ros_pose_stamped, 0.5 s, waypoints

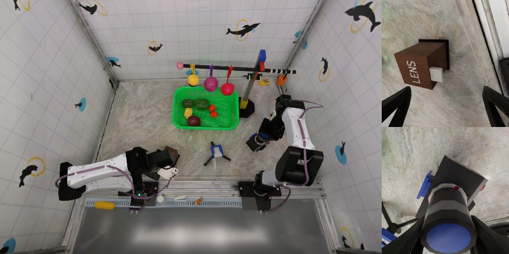R 225 -328 144, 1 15 -99, -48 -87 -14, 46. L 89 171 126, 33 -11 -94, -83 44 -34, 78. Camera -177 1 945, 50 4 -87, 1 -100 -4
right_pose: {position: {x: 0.2252, y: -0.3277, z: 0.1435}, orientation: {x: -0.967, y: 0.245, z: 0.012, w: 0.073}}
right_gripper: {position: 0.0457}
left_pose: {position: {x: 0.0892, y: 0.1713, z: 0.1263}, orientation: {x: -0.514, y: 0.840, z: -0.132, w: 0.113}}
left_gripper: {position: 0.0779}

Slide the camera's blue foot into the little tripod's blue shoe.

right_pose: {position: {x: 0.1901, y: -0.2442, z: 0.1964}, orientation: {x: -0.925, y: 0.336, z: 0.025, w: 0.175}}
right_gripper: {position: 0.0000}
left_pose: {position: {x: 0.1238, y: 0.1415, z: 0.1540}, orientation: {x: -0.457, y: 0.832, z: -0.219, w: 0.225}}
left_gripper: {position: 0.0778}
